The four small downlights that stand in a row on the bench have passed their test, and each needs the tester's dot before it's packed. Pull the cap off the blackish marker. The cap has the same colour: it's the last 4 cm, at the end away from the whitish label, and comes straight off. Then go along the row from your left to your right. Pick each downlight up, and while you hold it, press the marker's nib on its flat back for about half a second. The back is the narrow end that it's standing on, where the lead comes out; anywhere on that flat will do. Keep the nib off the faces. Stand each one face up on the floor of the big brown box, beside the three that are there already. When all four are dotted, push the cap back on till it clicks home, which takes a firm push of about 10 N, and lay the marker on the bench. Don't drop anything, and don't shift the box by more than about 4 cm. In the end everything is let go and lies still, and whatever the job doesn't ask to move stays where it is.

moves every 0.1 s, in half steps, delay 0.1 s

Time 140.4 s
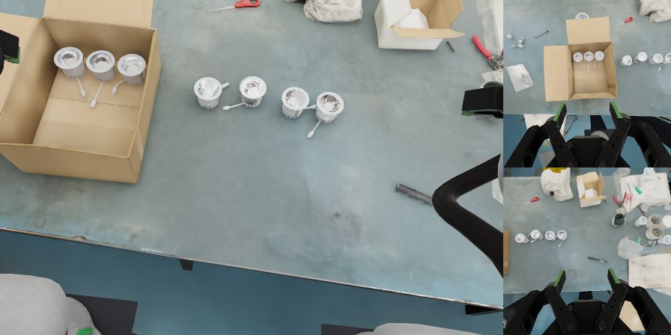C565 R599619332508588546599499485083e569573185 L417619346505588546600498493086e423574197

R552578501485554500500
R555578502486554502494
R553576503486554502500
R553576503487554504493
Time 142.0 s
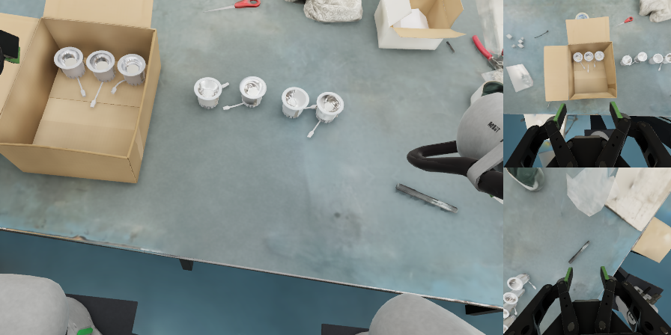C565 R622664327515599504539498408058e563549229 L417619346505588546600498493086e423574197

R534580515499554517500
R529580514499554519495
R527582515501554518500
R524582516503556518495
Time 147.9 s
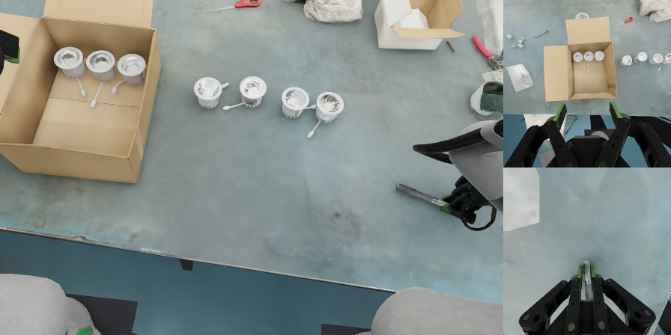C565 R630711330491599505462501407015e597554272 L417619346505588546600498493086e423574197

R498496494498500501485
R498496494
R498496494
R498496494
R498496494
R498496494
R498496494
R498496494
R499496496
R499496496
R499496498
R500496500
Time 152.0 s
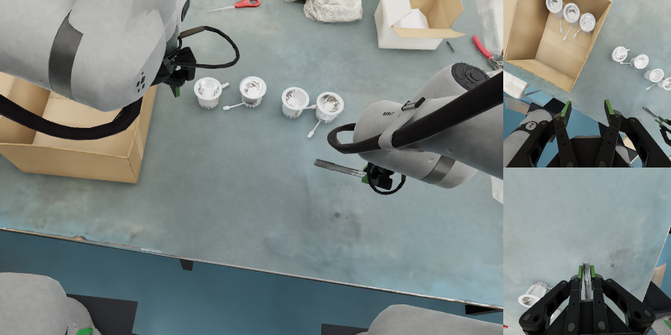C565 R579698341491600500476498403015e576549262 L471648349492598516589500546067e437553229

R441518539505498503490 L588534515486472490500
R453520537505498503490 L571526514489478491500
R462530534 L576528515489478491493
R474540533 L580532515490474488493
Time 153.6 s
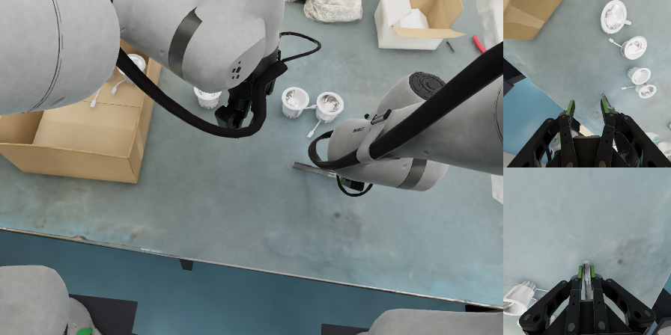C565 R569707343491600500477498403015e579552274 L512668351506600496562500579054e438549273

R493526525505500503490 L584546516492472488500
R493524525505500503490 L569536513493480490500
R492520523506500505490 L569544508493480490493
R492518523506500505490 L566552511495476489493
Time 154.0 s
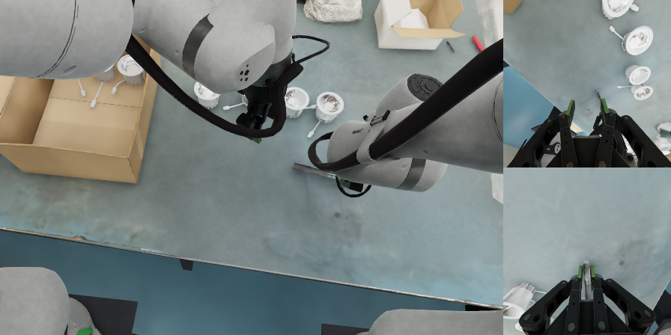C565 R569709343491600500478498403015e579553275 L521674352512599493553500585052e437552286

R494516523505500503490 L571562512494472487495
R494514523505500503490 L570574510494470487500
R494514523505500503490 L565580507494472487500
R494514521 L553570509495476489500
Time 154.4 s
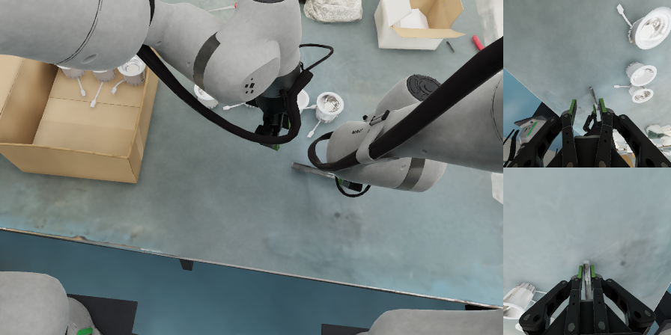C565 R569709344491600501477499403015e580553276 L530683353519598491541500591046e438557296

R496510514 L544562507497478490495
R498506507 L535552510500480492495
L528544510500484494500
L521534508501488496500
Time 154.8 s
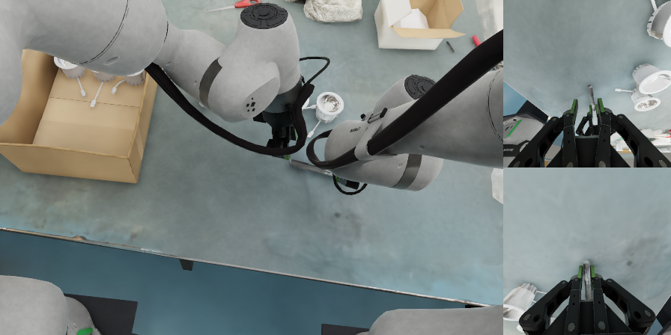C565 R568711347490599502477500403015e581555279 L536693352526596490532501595041e440563305

R502496499 L517528507501490498500
R501496498 L513522509504490499500
R501496498 L511518509504492499500
R501496498 L511516507504492499500
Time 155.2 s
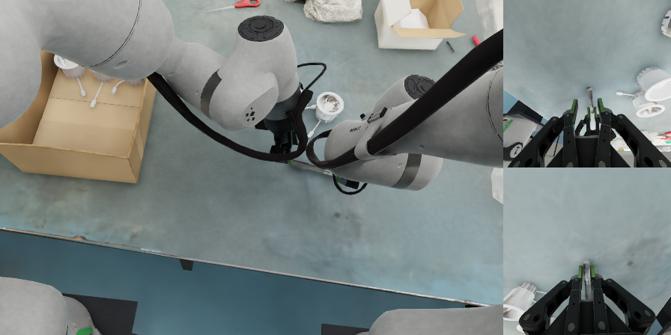C565 R568711347490599502478500403015e581555280 L538698352529595490527502596041e441566308

R501496498 L509516508504492499500
R501496498 L508518506502492499500
R501496498 L506514506502494499500
R501496498 L504510505
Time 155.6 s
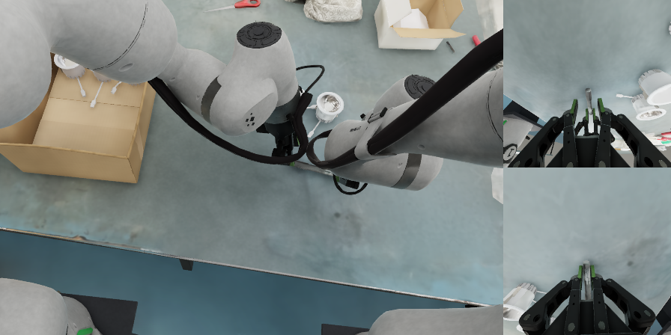C565 R568711347490599502478500403015e581555280 L539700352530595491524502597041e442567309

R501496498 L504504507
R501496498 L502500508
R501496498 L502498508
R501498498 L502498508
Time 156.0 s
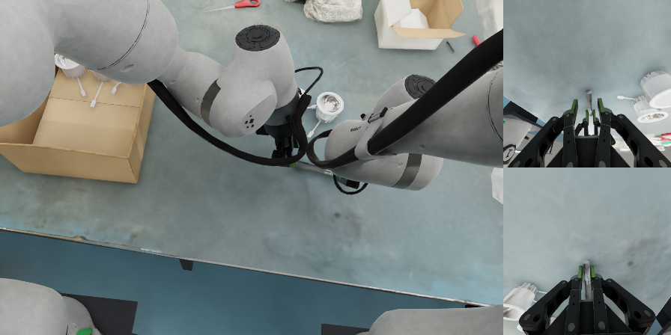C565 R569711347490599502478500403015e581555279 L539701352531595491524502597041e443568310

R501498496 L502498506
R501500496 L501498504
R499500496
hold
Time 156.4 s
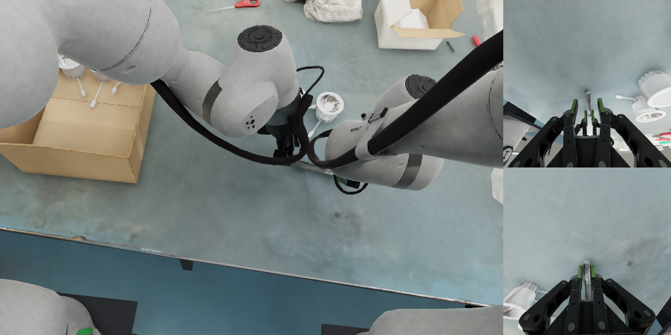C565 R569711347490599503478500403015e581555279 L540701353531595492523501597041e443568310

L496498501
L496498499
L498498499
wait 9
L497500497
L497500497
L497500497
hold
hold
hold
hold
hold
L504508499
L508518498
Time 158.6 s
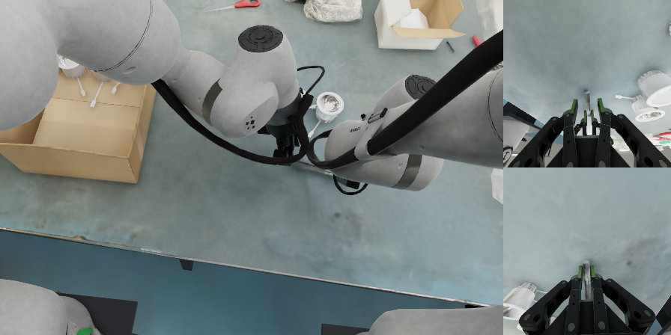C565 R569711346490599502478500403015e581554279 L540701353530595493523500597041e443568310

L513528496
L517536495
L520534496
L520536498501500498495
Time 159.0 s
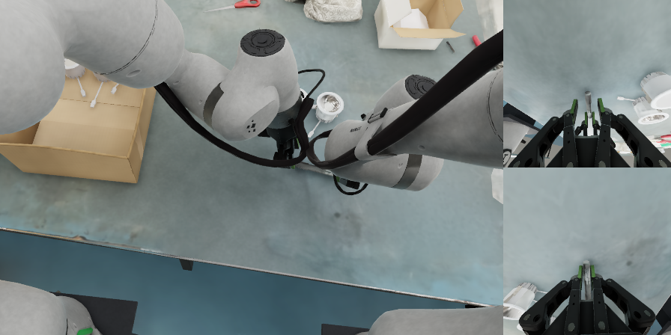C565 R569711346490599502478500403015e581554279 L540703352529595493523501597041e445568310

L521536500499500498495
L520532502
L522532504
L523532506
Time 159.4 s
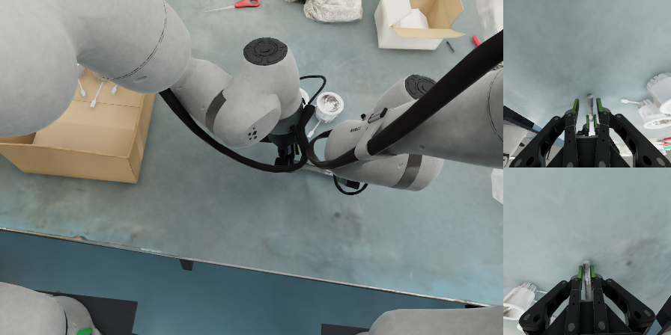C565 R569711346490599502478500403015e581554279 L541706351529596493523500597036e447569310

L523530508
L525530507
L526528509
L526526509
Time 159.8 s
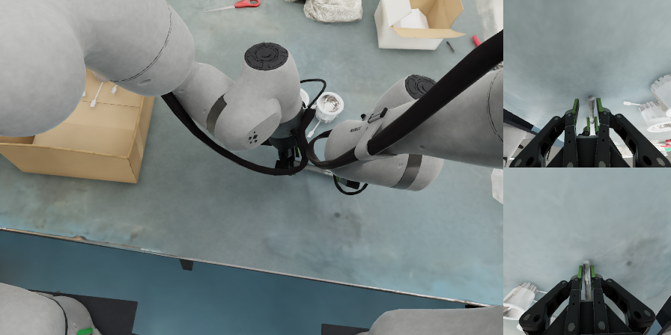C565 R569711346490599502478500403015e581554279 L541707350528596493523500597036e448570311

L524524509
L522522510
L520520511
L518518511
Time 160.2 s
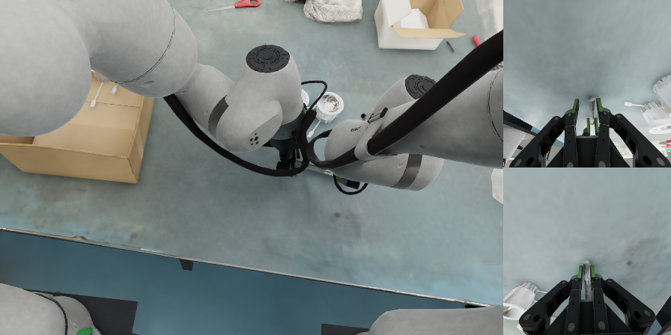C565 R569711347490599502478500403015e581554279 L542709350529596493523500597036e449571311

L517516507
L512512505
L507508502
hold
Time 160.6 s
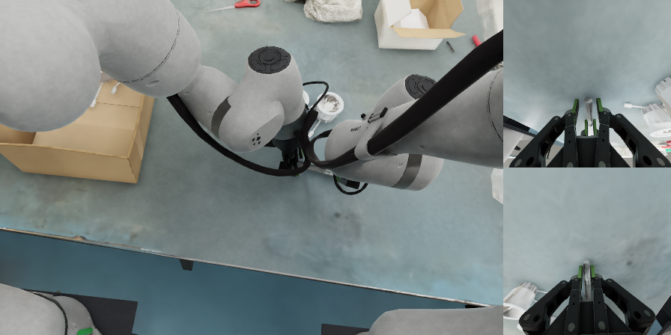C565 R569711347490599502478500403015e581554279 L544711351530595492523501597036e449574313

hold
L498496499
L496496499
L496496499
L496496499
L496496499
L496496499
L496496499
L496496499
L496496499
L496496499
L496496499
L495496497
L495498497
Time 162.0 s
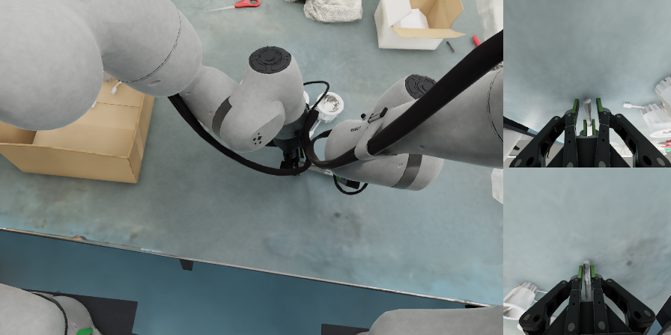C565 R569711347490599502478500403015e581554279 L545711352530595492523501597036e450574314

L494500495
L494500495
L496502495
L497500497
L498500499500500500464
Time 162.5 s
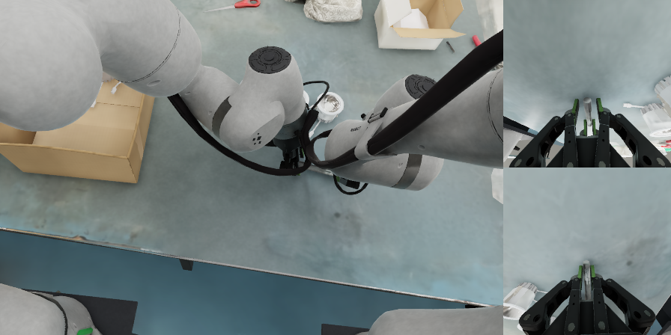C565 R569711347490599502478500403015e581554279 L544711351530595493523500597036e449574314

L499500498500500500464
L500500500500500500468
L500500500500500500478
L502500499500500500484
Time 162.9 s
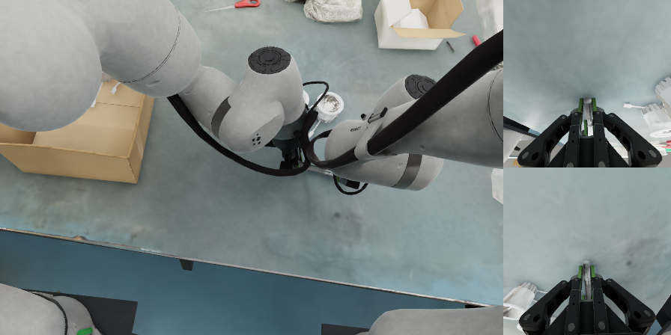C565 R568711346490599502478500403015e580554279 L544711351530595493523500597016e449574313

L502500499500500500484
L502500499500500500484
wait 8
R500492500 L502492499
R500484500 L502484499
R500476500 L502476499
R500470500 L502470499
R517472493 L496474499
R534478488 L491480497
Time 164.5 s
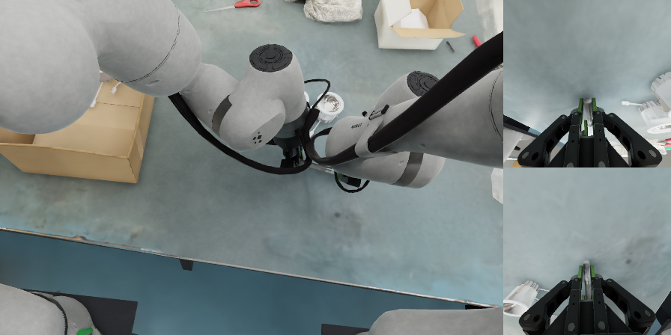C565 R569709347490599502477500403015e580554277 L544709352530595494523499597016e449573312

R551486482 L484486496
R566490476 L478494496
R580494474 L470496499
R592494472 L461498503
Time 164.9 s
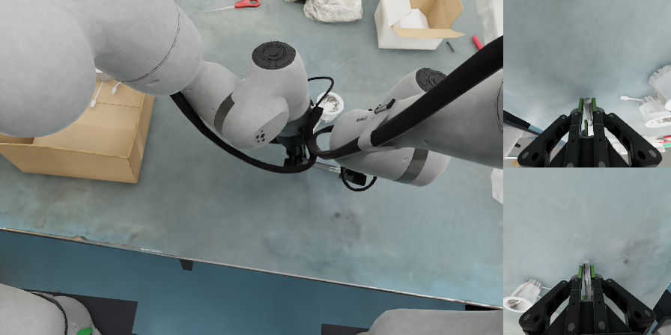C565 R571707347489599502478499402015e580553275 L546707351530595494523499597016e449572311

R602494471 L452500508
R596494473 L456500507
R558492478 L471510502
R526492482 L485520498
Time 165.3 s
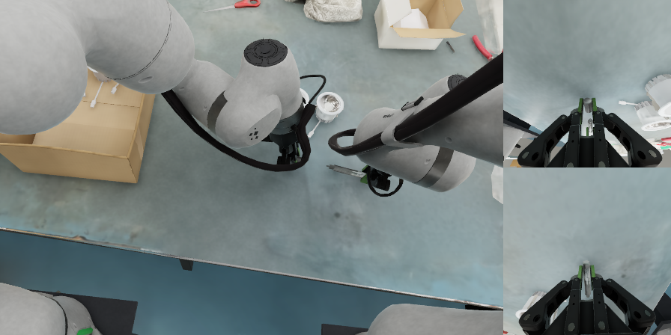C565 R584707344490599502477500403015e582552273 L541707353529595494521500598016e448571311

R505470484502498508490 L491522499
R500446485503498518490 L496524499
R487422485507498529490 L501520502
R478404488512496538490 L505518503501504496490
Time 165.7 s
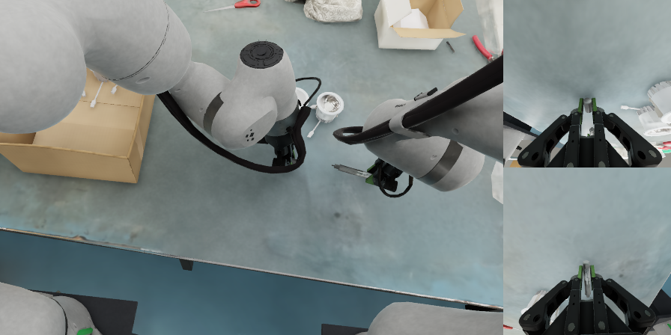C565 R585704344484599503476499403015e582551271 L539709352528596493521501598016e447571311

R478418490511496530490 L507514504500504494490
R459434488512496532490 L508514506500504494524
R441450485510498534490 L508512506500502494524
R444468481507498531490 L508512506500502494524
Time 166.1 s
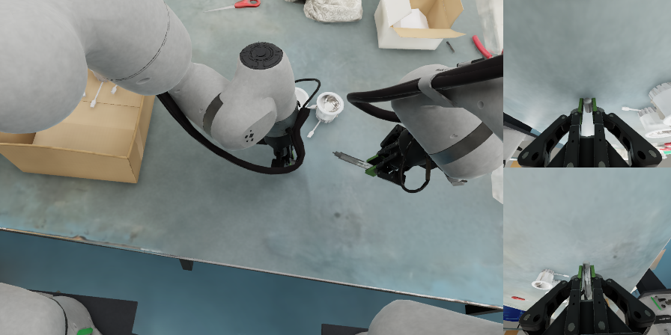C565 R579693344466594508477500403015e578548261 L539709352528596493522501598021e447571312

R438474481507498531490 L502492506501502496518
R429476480508498533490 L494470508499502496508
R435480480509500529490 L490460507
R435480480509500529490 L479436513500504500506
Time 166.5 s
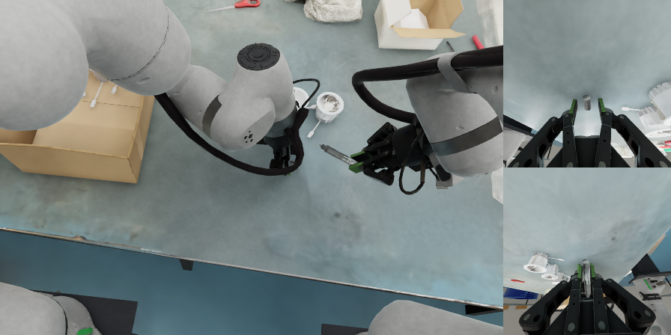C565 R568688343449585511477499403015e576548259 L539709352530595493523500597044e447571312

R435478478509500531490 L465416517501508504506
R435478478507500531490 L455406516500512506505
R435480478507500531490 L444402523502518512506
R433482481507500531490 L438406529502524514506
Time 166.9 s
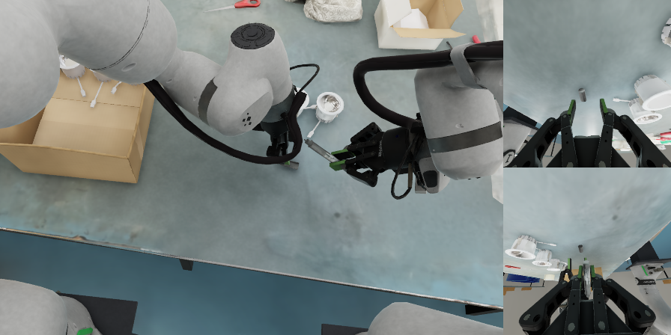C565 R556685342434574514478500402015e576548258 L536701356530595492527499596050e442567310

R433484481507502531490 L439412533503528516506
R432488483507502531490 L441414541504530513506
R430492484506502534490 L441418545504532513506
R435498486505500532490 L442426543504532513500
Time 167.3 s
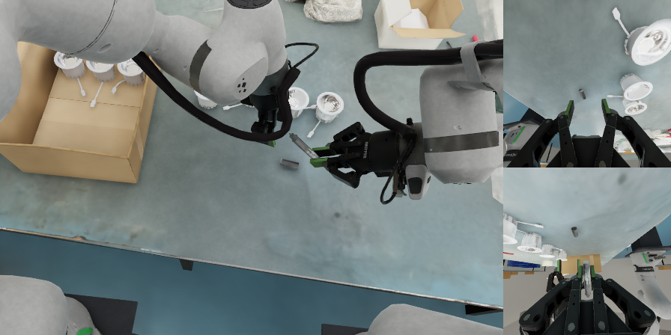C565 R545680342422560518478501402015e576548258 L528690362523597491540499592060e438562304

R428504490505500532490 L437434548504532513506
R423508494504500532490 L434442551507534515506
R423512494503500530490 L434452551507532515500
R418516498502500527490 L429464555507532515505
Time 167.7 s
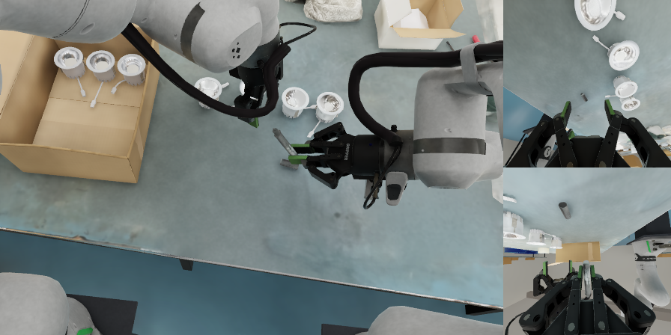C565 R533677341413544520478502402015e577549263 L520682369517598490554499584068e436560301

R414518505501500525490 L426474558508532514505
R407518510501500525490 L421480562508532514500
R429518507499500519490 L435482549508524512500
R430522509499500519490 L434486549508524512506
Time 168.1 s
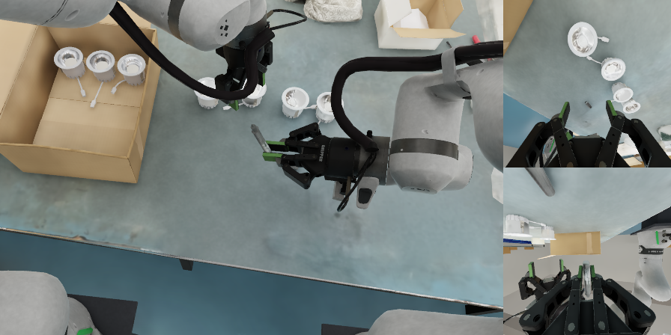C565 R521676342408532522478502403015e578551269 L512680375512599492565499576074e434560301

R426524512499500519490 L430490553508526514506
R414526514501500523490 L422492561508530514505
R408528513499498523490 L418502567510534514506
R410532515499498523490 L420510566510534514506
